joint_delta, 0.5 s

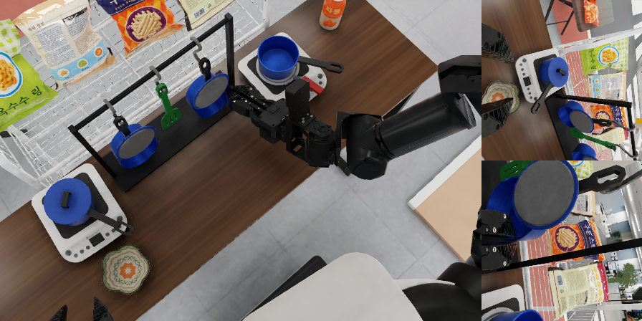R joints 125 -119 -67 -104 -81 -41 -36, 547 -251 96, 95 12 -29, 6 -97 -22, 3. L joints -9 119 -53 -149 81 -12 19, 367 242 205, 73 -37 -57, -45 -89 1, 50. Camera 174 47 1040, 24 -21 -95, -66 -75 0

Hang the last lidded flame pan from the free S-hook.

R494484492526475511518497 L500500500500500500500501
